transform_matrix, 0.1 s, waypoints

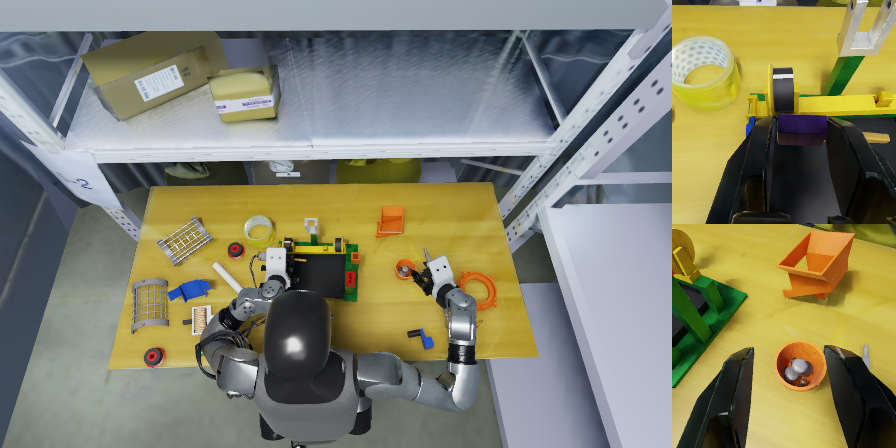R 276 -281 176, 76 40 -51, 45 -89 -3, 38. L 313 80 152, 84 -11 -53, -9 -99 7, 27. Camera -82 -38 1116, 46 -2 -89, 0 -100 2
right matrix: 0.472 0.448 0.760 0.276 0.203 -0.893 0.401 -0.281 0.858 -0.035 -0.512 0.176; gripper: 0.038
left matrix: 0.531 -0.090 0.842 0.313 0.012 -0.994 -0.113 0.080 0.847 0.070 -0.527 0.152; gripper: 0.027

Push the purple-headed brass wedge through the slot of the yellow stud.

right matrix: 0.467 0.457 0.757 0.276 0.210 -0.889 0.407 -0.281 0.859 -0.031 -0.511 0.177
left matrix: 0.511 -0.109 0.853 0.356 -0.011 -0.993 -0.120 0.054 0.860 0.052 -0.508 0.140; gripper: 0.000
